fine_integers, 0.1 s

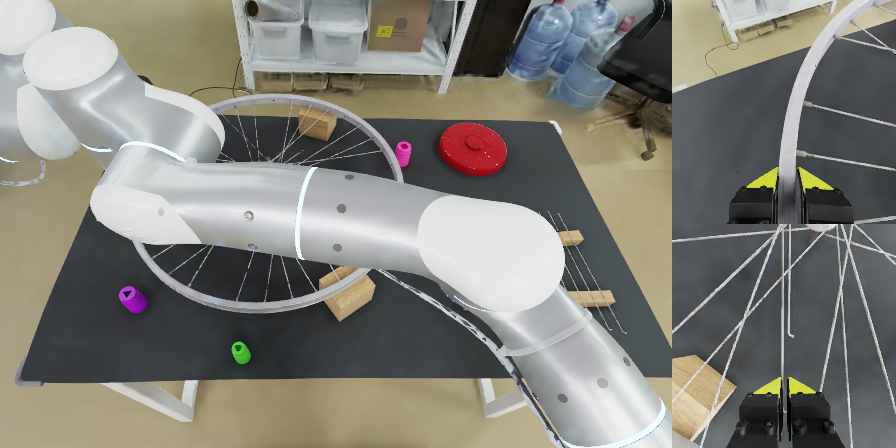R 577 285 93, 6 -5 -100, -66 -75 0, 4. L 797 388 84, 32 -13 -94, -39 -92 0, 14. Camera 150 15 722, 56 -4 -83, -1 -100 4
57742,28529,9343,29160,-10976,1153,392,79692,38765,8372,29674,-5956,5264,1409

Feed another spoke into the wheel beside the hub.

59314,27103,8974,29011,-11052,1342,0,79679,38765,8374,29674,-5936,5271,0
